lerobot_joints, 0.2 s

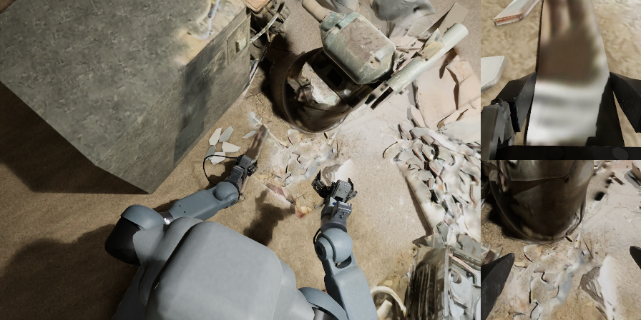R joints -86 38 19 137 59 -31 38, 420 -213 373, 81 12 -57, 15 -99 0, 101. L joints 70 -76 6 -76 -29 7 -28, 427 101 14, 74 -4 -67, -3 -100 2, 65. Camera 115 6 1428, 20 9 -98, 42 -91 0
{"right_j1.pos": -85.9, "right_j2.pos": 37.9, "right_j3.pos": 19.2, "right_j4.pos": 137.3, "right_j5.pos": 59.1, "right_j6.pos": -31.1, "right_j7.pos": 37.9, "right_grip.pos": 100, "left_j1.pos": 70.3, "left_j2.pos": -75.7, "left_j3.pos": 5.7, "left_j4.pos": -75.6, "left_j5.pos": -29.2, "left_j6.pos": 6.5, "left_j7.pos": -27.8, "left_grip.pos": 64}

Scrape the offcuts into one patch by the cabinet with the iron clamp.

{"right_j1.pos": -85.9, "right_j2.pos": 37.9, "right_j3.pos": 19.2, "right_j4.pos": 137.3, "right_j5.pos": 59.1, "right_j6.pos": -31.1, "right_j7.pos": 37.9, "right_grip.pos": 100, "left_j1.pos": 69.3, "left_j2.pos": -77.8, "left_j3.pos": 6.0, "left_j4.pos": -74.9, "left_j5.pos": -30.9, "left_j6.pos": 3.5, "left_j7.pos": -32.7, "left_grip.pos": 25}
